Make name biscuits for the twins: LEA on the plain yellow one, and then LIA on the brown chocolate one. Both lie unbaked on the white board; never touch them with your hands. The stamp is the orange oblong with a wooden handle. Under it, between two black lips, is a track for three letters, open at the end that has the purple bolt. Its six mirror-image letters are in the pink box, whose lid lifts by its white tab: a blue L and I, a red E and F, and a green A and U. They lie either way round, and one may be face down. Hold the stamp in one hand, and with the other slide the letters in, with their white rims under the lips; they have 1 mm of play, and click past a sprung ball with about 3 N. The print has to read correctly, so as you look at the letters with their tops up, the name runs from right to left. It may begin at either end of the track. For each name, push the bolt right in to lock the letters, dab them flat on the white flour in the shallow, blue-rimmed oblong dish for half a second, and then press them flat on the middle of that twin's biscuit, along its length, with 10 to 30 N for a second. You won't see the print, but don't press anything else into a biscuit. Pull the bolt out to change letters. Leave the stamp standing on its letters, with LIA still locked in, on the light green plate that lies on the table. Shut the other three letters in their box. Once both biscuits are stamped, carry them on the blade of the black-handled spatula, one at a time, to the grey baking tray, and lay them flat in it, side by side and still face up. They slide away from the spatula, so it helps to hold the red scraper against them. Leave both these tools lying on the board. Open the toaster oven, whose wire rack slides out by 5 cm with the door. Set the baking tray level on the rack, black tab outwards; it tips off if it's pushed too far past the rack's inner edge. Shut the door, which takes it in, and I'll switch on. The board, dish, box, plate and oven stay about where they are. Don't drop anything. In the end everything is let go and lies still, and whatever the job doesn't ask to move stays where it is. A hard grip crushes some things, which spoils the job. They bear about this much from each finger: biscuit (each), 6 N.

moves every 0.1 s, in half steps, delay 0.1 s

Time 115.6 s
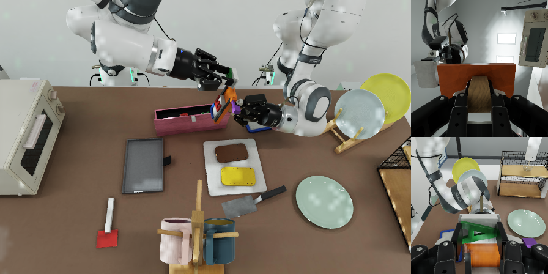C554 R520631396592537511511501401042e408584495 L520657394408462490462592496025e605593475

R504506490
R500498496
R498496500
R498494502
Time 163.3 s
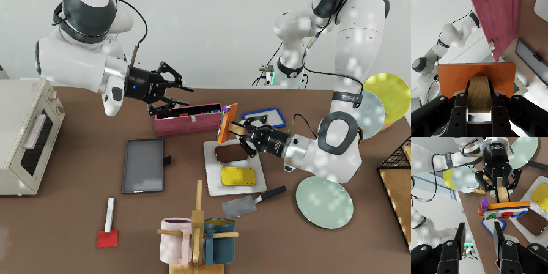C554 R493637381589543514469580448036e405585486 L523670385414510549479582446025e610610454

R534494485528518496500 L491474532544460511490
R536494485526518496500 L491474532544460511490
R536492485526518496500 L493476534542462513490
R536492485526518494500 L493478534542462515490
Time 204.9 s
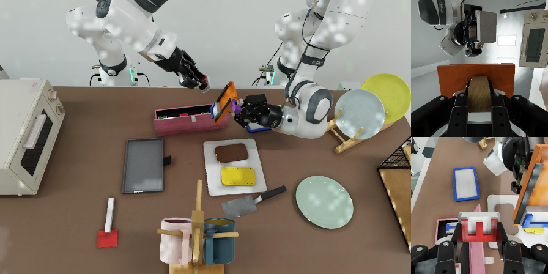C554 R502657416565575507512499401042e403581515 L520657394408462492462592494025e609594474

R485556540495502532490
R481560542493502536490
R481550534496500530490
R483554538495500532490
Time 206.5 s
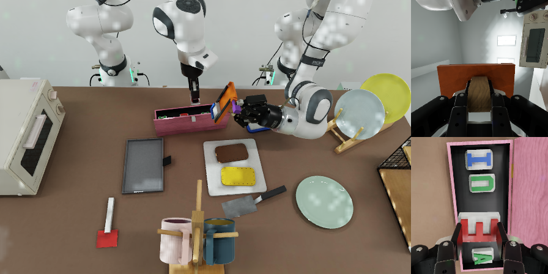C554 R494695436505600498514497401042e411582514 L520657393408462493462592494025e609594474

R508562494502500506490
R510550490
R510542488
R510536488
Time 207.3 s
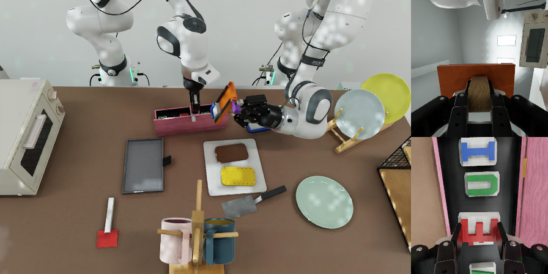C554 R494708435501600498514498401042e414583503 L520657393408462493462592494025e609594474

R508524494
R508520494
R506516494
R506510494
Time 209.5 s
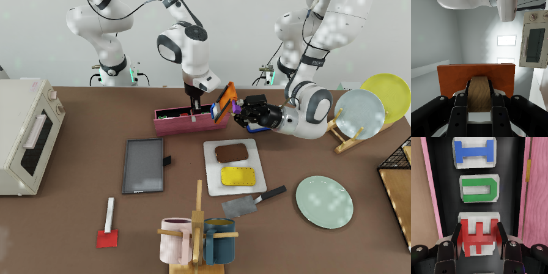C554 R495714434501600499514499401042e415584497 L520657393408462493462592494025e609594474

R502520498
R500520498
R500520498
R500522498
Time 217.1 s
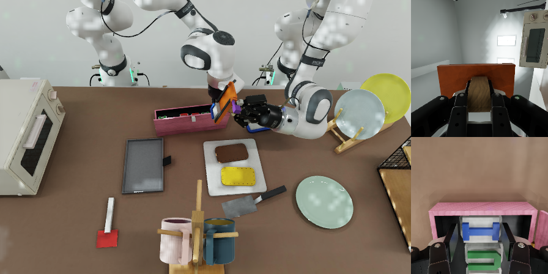C554 R516719438501600500517500401054e423592481 L520657393408462493462592494025e609594474

R502500500500500500460
R502500500500500500460
R500500500500500500460
R500500498500500500460
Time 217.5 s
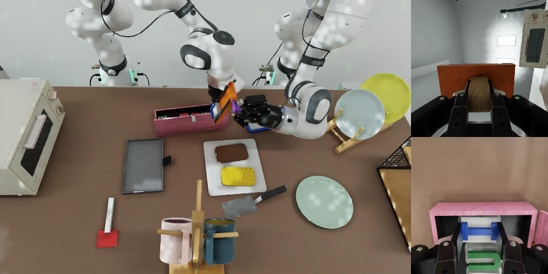C554 R516719438501600500517500401042e423591481 L520657393408462493462592494025e609594474

R500500498500500500460
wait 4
R500468500
R500438502
R500394508
R502360514
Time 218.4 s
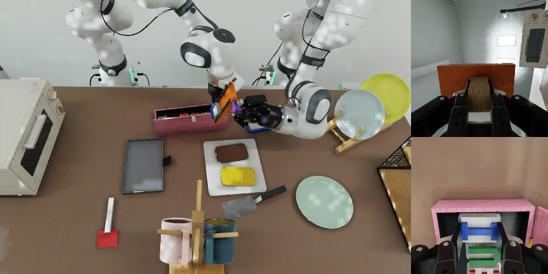C554 R516716439500600500516500401041e422590484 L520657393408462493462592494025e609594474

R498342500504498484490
R494340482504496472490
R487358458507498460490
R479378442505498454490
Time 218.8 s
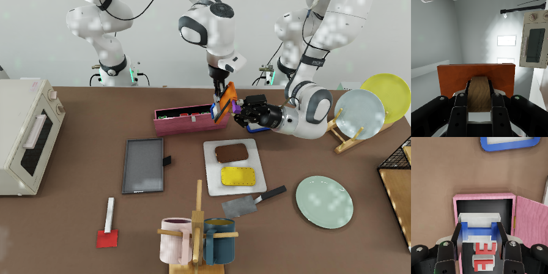C554 R517694439508600502515500401041e417585497 L520657393408462493462592494025e609594474

R475396434505500450490
R477404430505500448490
R481404428503500446490
R485402428503500444490
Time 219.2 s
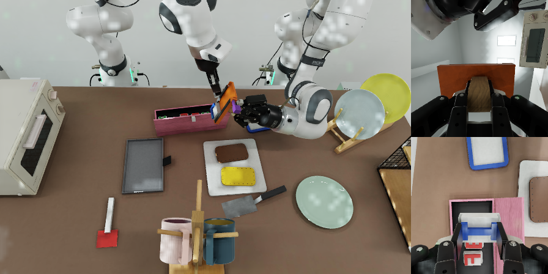C554 R514677431532595506515502401041e411582508 L520657393408462493462592494025e609594474

R487402428503502444490
R487400430503502444490
R487400434503500446490
R489396436505500446490
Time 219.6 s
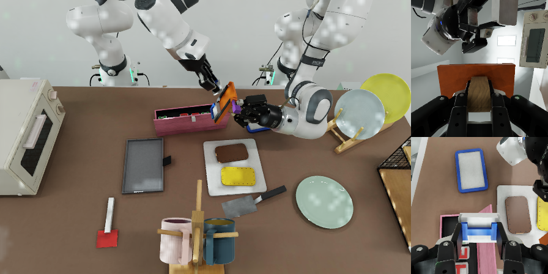C554 R512662420556582507513500401041e408582511 L520657393408462493462592494025e609594474

R493390434505500444490
R497386432505500444490
R497386428505500444490
R497388426505500444490
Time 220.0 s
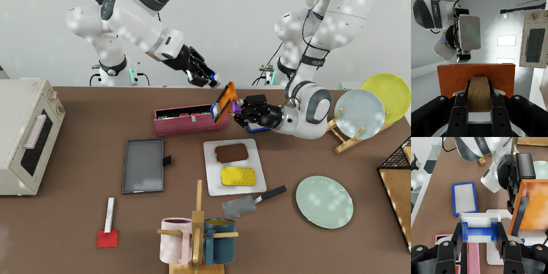C554 R509647412576564509511500401041e405582511 L520657393408462493462592494025e609594474

R515400414505500446490
R534414401503500448490
R547452411503498462490
R551484427500498476490
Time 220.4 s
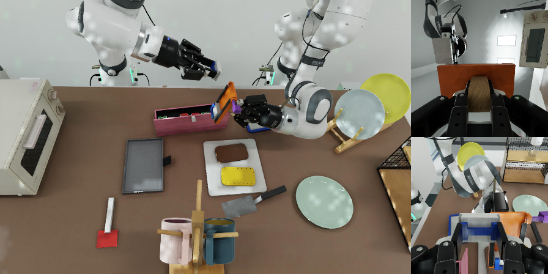C554 R510631404590544509510501401041e404582507 L520657393408462493462592494025e609594474

R549504445500498486490
R545506457498498490490
R541502465498500492490
R537500467496502492490
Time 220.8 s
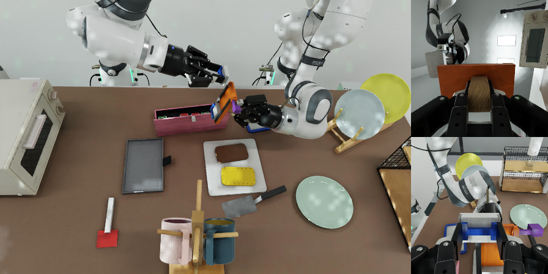C554 R515631399591539512512502401041e406583499 L520657393408462493462592494025e609594474

R535500465496502494490
R533504465496504494490
R533504463496504494490
R527506464498504494490
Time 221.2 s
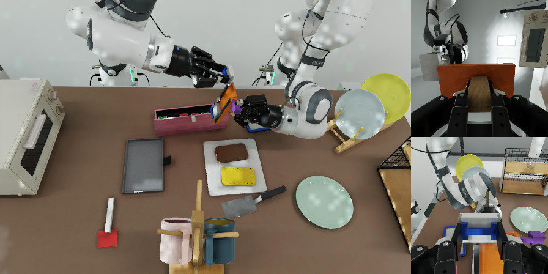C554 R518631399591539512513501401041e407583498 L520657393408462493462592494025e609594474

R521504466498504494490
R517502466498504494490
R515502466498504494490
R515500468498504494490
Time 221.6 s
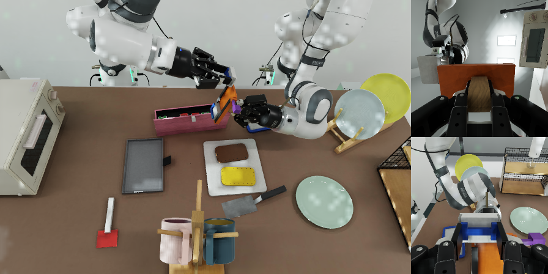C554 R519632398591539512513501401041e407583497 L520657393408462493462592494025e609594474

R515502468498504494490
R514502472498502494490
R510504480
R506502488
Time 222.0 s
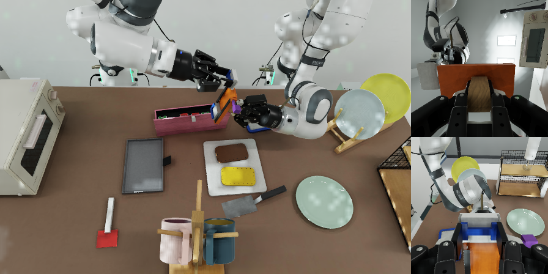C554 R520632395592537511511501401041e408584495 L520657393408462493462592494025e609594474

R502500496
R500496502
R498494506
R496496506
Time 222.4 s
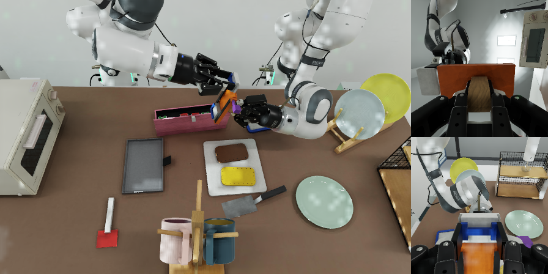C554 R521632393593536511511500401041e409584493 L520657393408462493462592494025e609594474

R496498506
R494498506
R494500506
R494500506
R494500506
R496500506
R496502506
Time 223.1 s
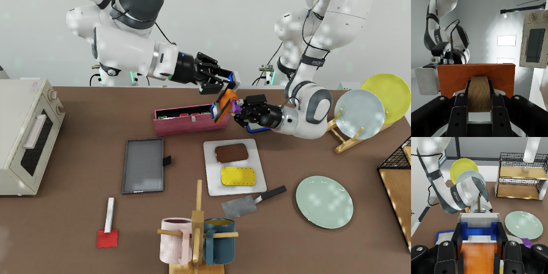C554 R521632394593536511511500401041e409584493 L520657393408462493462592494025e609594474

R496504504
R496506504
R496504502
hold
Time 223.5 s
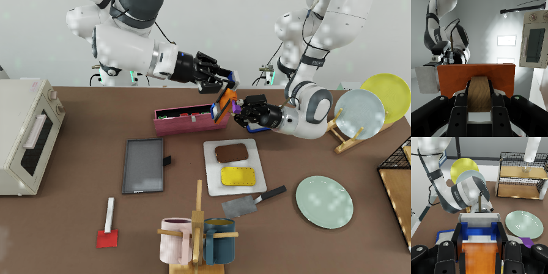C554 R521632394593536511511500401041e408584494 L520657393408462493462592494025e609594474

hold
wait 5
R500508496
R500514494
R500520492
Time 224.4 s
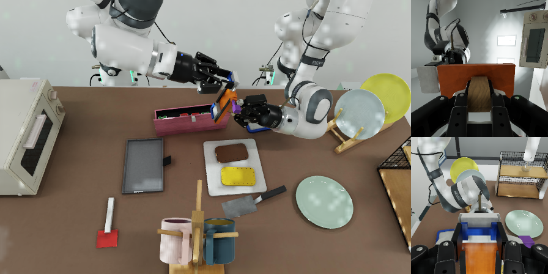C554 R520632394593536510511500401041e408584494 L520657393408462493462592494025e609594474

R502518492
R502520492
R504522492
R504522492
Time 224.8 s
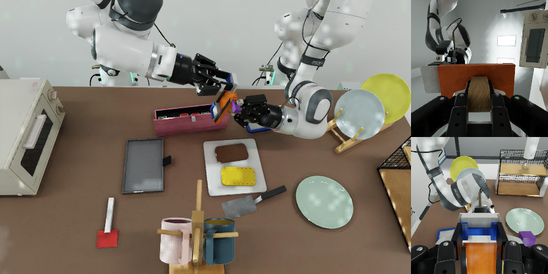C554 R520634394593536510511501401041e408584494 L520657393408462493462592494025e609594474

R508520494
R512518494
R512514494
R512512494
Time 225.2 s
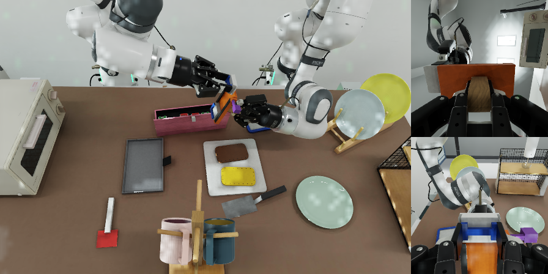C554 R520636394593536510510501401041e408584494 L520657393408462493462592494025e609594474

R512510494
R512510494
R512510494
R512510494
R512508496
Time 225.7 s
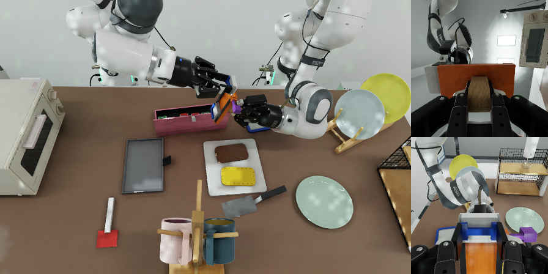C554 R520637394593536510510500401041e408584493 L520657394408462492462592494025e609594474

R510504496
R508498498
R504496498
R504496498 L498496500
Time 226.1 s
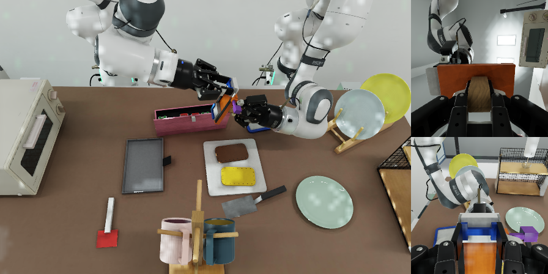C554 R521637394593536510511500401041e409584492 L520657393408462492462592494025e609594474

R502496498 L496498500
L496498500
L494500500
L494500500
R502504500 L494500500
R504508502 L494500500
R502512502 L494500500
R500516502 L494500500
R498522502 L494500500
R494528502 L494500500
R490534500 L494500500
R484538502 L494500500
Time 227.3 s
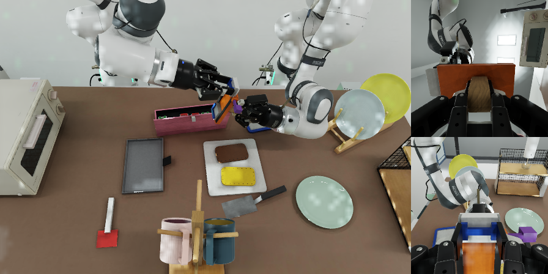C554 R521637393593536510511500401042e409584492 L521657393408462492462592494025e609594474

R480544502 L494498500
R476548502 L494496502
R474548502 L494494502
R474552502 L494494504
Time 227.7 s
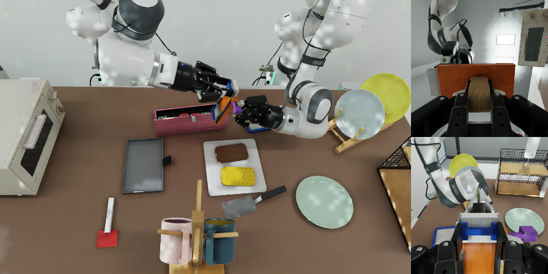C554 R521639393593535511512499401042e409585491 L521657393408462492463593494025e609594474

R474546502 L496494502
R474546502 L496494502
R474548502 L496494502
R476546502 L496494502
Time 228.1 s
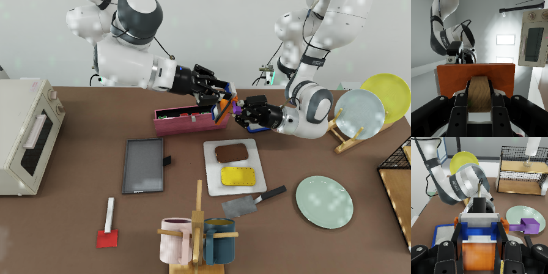C554 R519642393593535511512499401042e409585491 L520657393408462492463593494025e609594474

R478542500 L498494502
R480536500 L498494502
R482534500 L498494502
R482532500 L498494502
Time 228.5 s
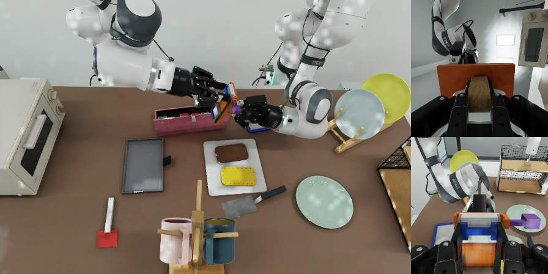C554 R519643393593535511512499401042e409585490 L520657393408462492463593494025e609594474

R482532500 L498494500
R482532500 L498494500
R482532500 L498494500
R482532500 L498494500
R472544502502500502490 L498494500
R462556501 L498494500
R458568501504500504490 L498494500
R460572499
R466566499
R472550502 L504502500
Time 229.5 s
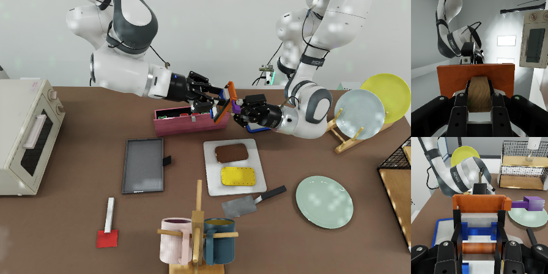C554 R516648393593536513513501401042e409585489 L519656393408462493462592494025e609594474

R478542504 L504504500
R480538504 L504504500
R480538504 L504504500
R478542504 L504504500
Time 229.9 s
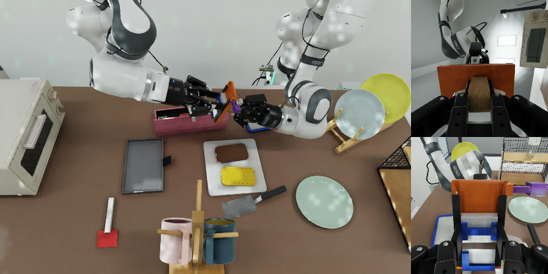C554 R514652393592536513513501401042e409585488 L519656393408461493462592494025e609594474

R478544502 L504504500
R480540504 L502504500
R482532504 L502504500
R482530504 L502504500
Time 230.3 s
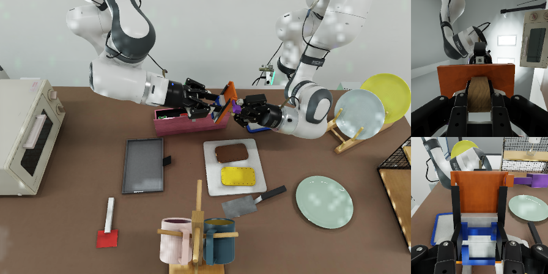C554 R514654393592536513514501401042e409586487 L520656393408461493462592494025e609594474

R482530504 L502504500
R482530504 L502504500
R482530504 L502504500
R482530504 L502504500
R482530504 L502504500
R482530504
R482530504500502502514
R482530504500502502512
R482528504500502502512
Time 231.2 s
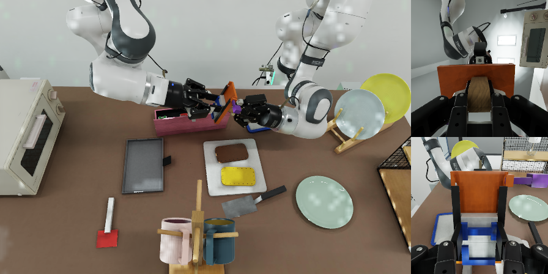C554 R514654393592536513514501401047e409586487 L520656393408461493462592494025e609594474

R482526504500502502507 L502504498
R484514502 L504506496
R488498502 L504506496
R492490502 L504506496
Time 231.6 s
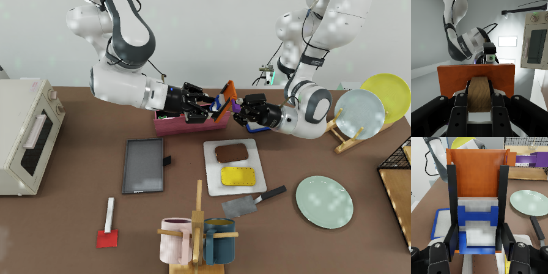C554 R512659393592537513514502401054e409586486 L519656394408461493461592494025e609594474

R496488502 L504506496
R496488504 L504506496
R496490504 L504506496
R496492504 L502506496
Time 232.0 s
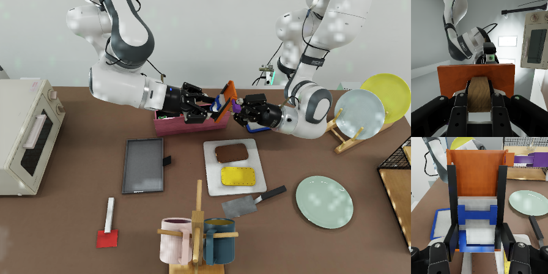C554 R512658393592537513513501401054e409586487 L520656394408461493461592494025e609594474

R480472508 L502504498
R462452509498500500500
R442452529
R427462549500500504500
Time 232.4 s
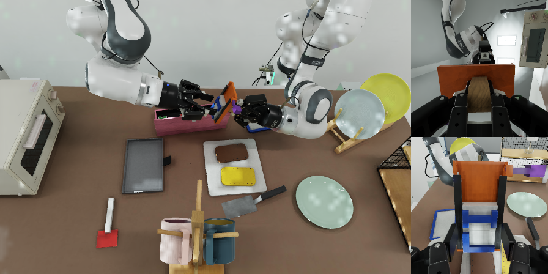C554 R509654392593536511512499401054e408585490 L520656393408462492462592494025e609594474

R421478569502498506500
R439494561504498508500
R441518563502496520500
R441540563499494534500
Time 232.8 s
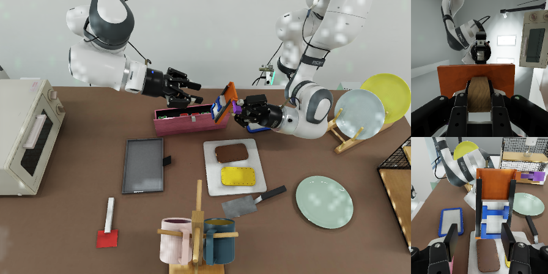C554 R499650400592538509511498401054e404582501 L520656393408462492462592494025e609594474

R449542553499494534500
R449550547499498540500
R449560545497498548500
R447570547495498554500
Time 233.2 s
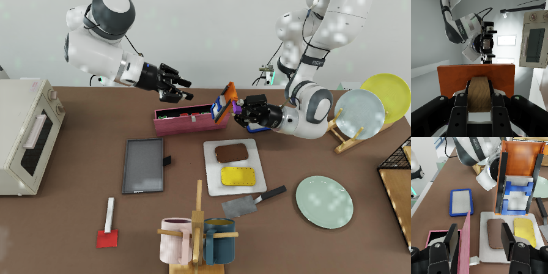C554 R491657407584553511514498401054e403581509 L520656393408462492462592494025e609594474

R449572549493498558500
R447572547493500558500
R443572547491500558500
R441570545491500558500
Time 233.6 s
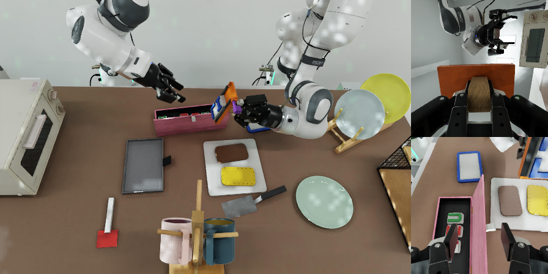C554 R484668414566574511517499401054e403581516 L520656393408462493462592494025e609594474

R439570543491500558500
R439568541489500558500
R439568541489500558500
R439566539487500558500
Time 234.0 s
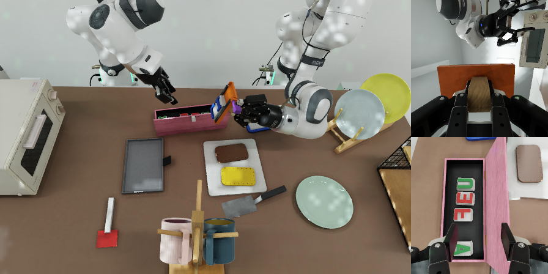C554 R477679421546588509518500402054e404582521 L520656393408462493462592494025e609594474

R439564539487500558500
R441566535487498554500
R443568531487498552500
R456550517489500540500
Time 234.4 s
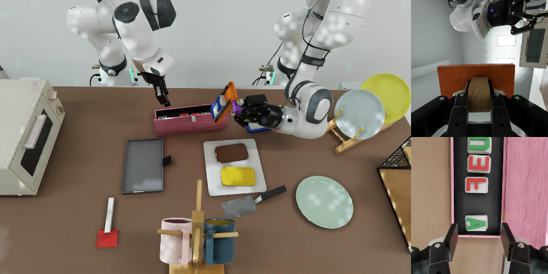C554 R469690428520598506520502402054e406583526 L520656393408462493462592494025e609594474

R470556504490500530500
R480564492492500522500
R484576484492500518500
R494566484496500514500
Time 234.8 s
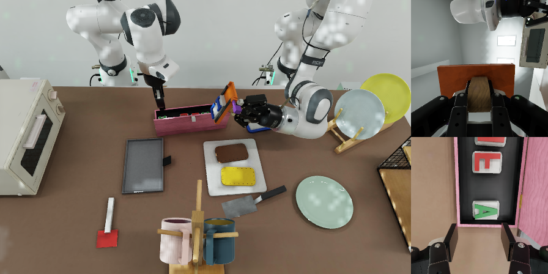C554 R462701432504600501520500402054e408583526 L520656393408462493462592494025e609594474

R504564480498498508500
R512556478
R516552476
R516546478
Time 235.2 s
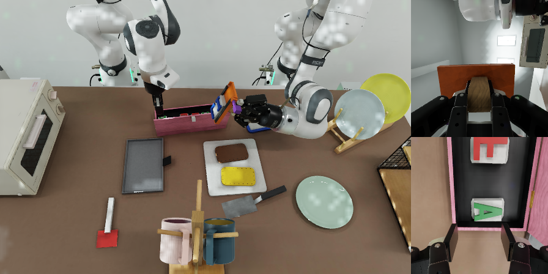C554 R461710431501600501520500402054e410583520 L520656393408462493462592494025e609594474

R518538480
R518532482
R518526484
R518524486
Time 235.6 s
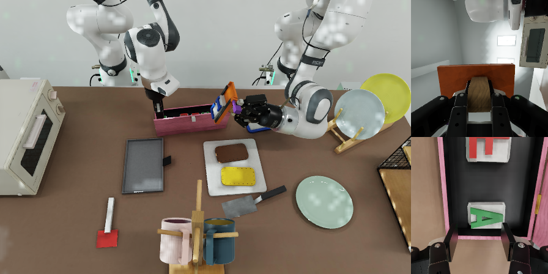C554 R461715430501600501520501402054e411582515 L520656393408462493462592494025e609594474

R518522486
R516522486
R516520486
R516516486
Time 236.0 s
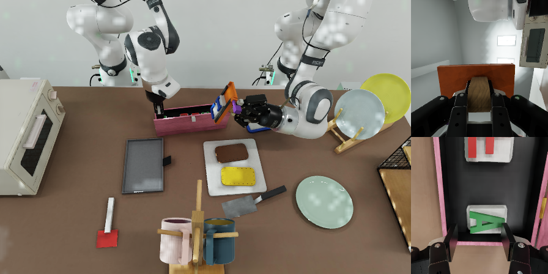C554 R461718431501600501520501402054e411582513 L520656393408462493462592494025e609594474

R518510486
R518508488
R518508488
R518508488
R518508488
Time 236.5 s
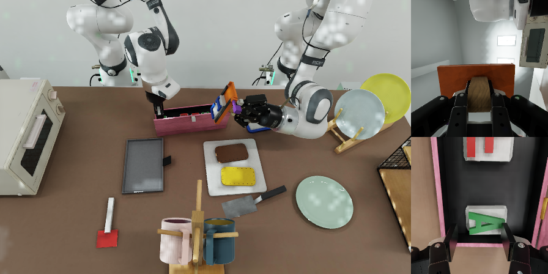C554 R461718430501600500520500402054e411582512 L520656393408462493462592494025e609594474

R518508490
R516508492
R514508494
R510504494
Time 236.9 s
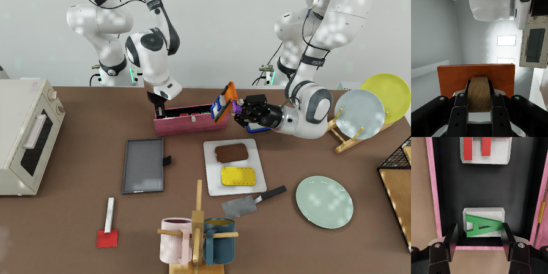C554 R462719430500600500520500402054e411582510 L520656393408462493462592494025e609594474

R508498492
R504492492
R500490496
R496492500
